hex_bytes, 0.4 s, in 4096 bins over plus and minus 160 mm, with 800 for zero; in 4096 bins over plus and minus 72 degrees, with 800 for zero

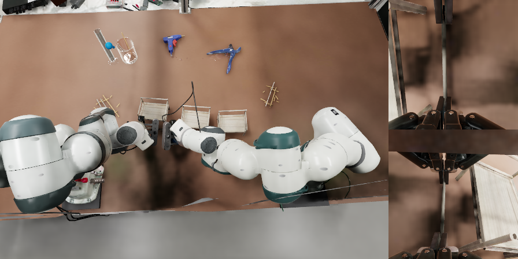R -148 1123 401, -60 68 43, 9 -47 88, 3. L -258 1126 415, -4 91 42, -10 41 -91, 3. Camera 1145, 0 94 34, 100 0 0

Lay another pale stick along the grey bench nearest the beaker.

800805803800800800CFF8027FC7F8800800800CFF
